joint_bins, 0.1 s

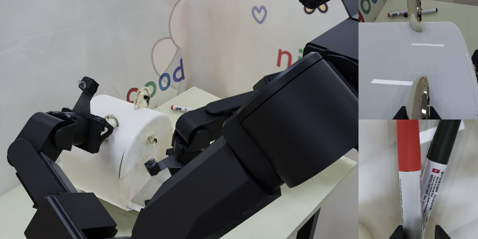R joints -39 15 73 -87 -41 6 78, 354 21 55, 5 14 -99, 95 -32 0, 24. L joints 34 -28 -19 75 62 -67 -60, 468 142 241, 17 -85 -50, -98 -20 0, 17. Camera -187 604 814, 56 -59 -57, -73 -69 0

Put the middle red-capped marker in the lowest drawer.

128 128 128 128 128 128 128 65 128 128 128 128 128 128 128 16
